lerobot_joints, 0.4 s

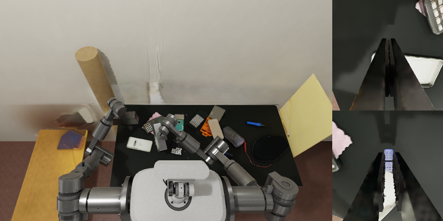R joints 151 -113 -135 -64 28 106 132, 416 90 58, 19 14 -97, -94 -25 -22, 7. L joints -123 -87 122 -102 -34 120 -45, 510 269 88, 0 -18 -98, -3 -98 18, 0. Camera -118 48 1316, 53 -1 -85, -1 -100 1
{"right_j1.pos": 150.7, "right_j2.pos": -113.1, "right_j3.pos": -135.0, "right_j4.pos": -64.1, "right_j5.pos": 27.5, "right_j6.pos": 105.8, "right_j7.pos": 131.6, "right_grip.pos": 8, "left_j1.pos": -123.4, "left_j2.pos": -86.9, "left_j3.pos": 121.9, "left_j4.pos": -101.5, "left_j5.pos": -33.6, "left_j6.pos": 119.6, "left_j7.pos": -45.1, "left_grip.pos": 0}

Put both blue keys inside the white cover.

{"right_j1.pos": 148.4, "right_j2.pos": -114.3, "right_j3.pos": -139.3, "right_j4.pos": -62.3, "right_j5.pos": 29.6, "right_j6.pos": 91.5, "right_j7.pos": 120.4, "right_grip.pos": 2, "left_j1.pos": -123.4, "left_j2.pos": -86.9, "left_j3.pos": 121.9, "left_j4.pos": -101.5, "left_j5.pos": -33.6, "left_j6.pos": 119.6, "left_j7.pos": -45.1, "left_grip.pos": 0}
